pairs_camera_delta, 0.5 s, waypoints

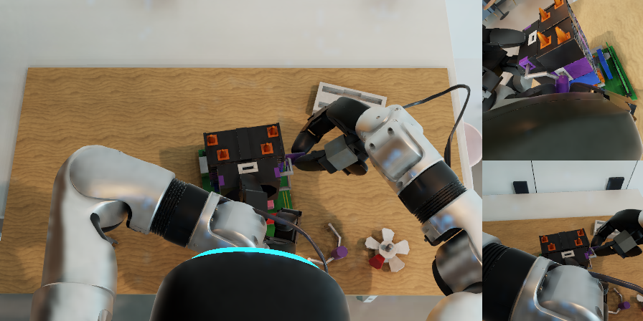R 78 -1 813, -83 47 31, -5 -61 79, 13, tips -30 75 133, -27 95 125, -56 40 57. L 15 25 763, 10 -91 40, 1 40 92, 2, tips -2 79 127, 2 87 129, 43 42 57. Camera 859, -1 -38 -92

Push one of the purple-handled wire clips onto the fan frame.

R: position x=-4 y=+1 z=-1 rotation rx=+0.2 ry=+0.1 rz=+0.9 grip=-13 thumb thumb_x=+0 thumb_y=+0 thumb_z=+0 index index_x=+0 index_y=+0 index_z=+0 middle middle_x=+0 middle_y=+0 middle_z=+0 | L: rotation rx=+0.0 ry=+0.1 rz=+0.0 grip=-2 index index_x=+0 index_y=+0 index_z=+0
